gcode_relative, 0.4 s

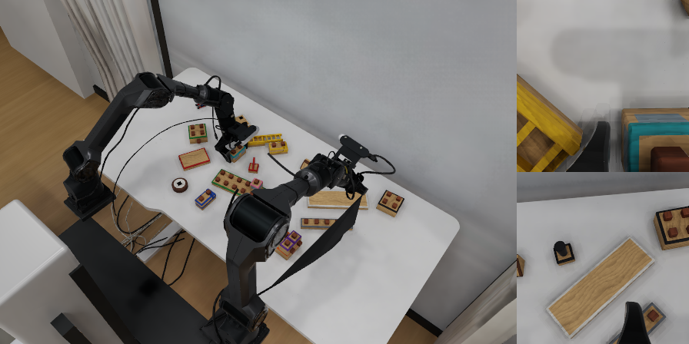R 437 -278 265, 66 3 -75, -3 -100 -6, 47. L 447 147 17, -1 -26 -97, -100 -3 1, 78. Camera -242 -561 1182, 46 40 -79, 66 -75 0

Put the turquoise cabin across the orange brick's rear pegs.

T1 G91 G1 X0.0 Y0.0 Z0.0 A0.0 B0.0 C0.0 S46.4
T2 G91 G1 X0.1 Y0.1 Z0.0 A-0.2 B-0.2 C0.0 S23.0
